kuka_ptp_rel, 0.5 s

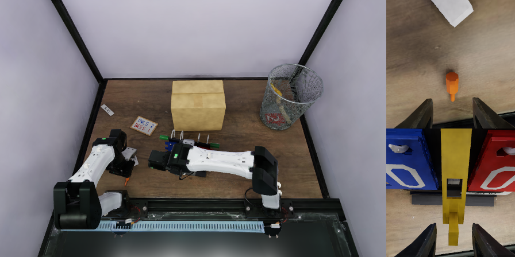R joints 77 110 97 -73 24 85, 150 44 145, 40 -6 -91, -17 -99 -1, 33. L joints -1 68 37 -63 -1 15, 142 313 54, -8 1 -100, -25 -97 0, 35. Camera -172 3 959, 52 1 -86, 0 -100 -1

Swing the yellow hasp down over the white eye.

R: PTP_REL {A1 0.00, A2 -0.14, A3 -0.12, A4 0.15, A5 -0.03, A6 -0.21}
R: GRIP(0.0)
L: GRIP(34.6)
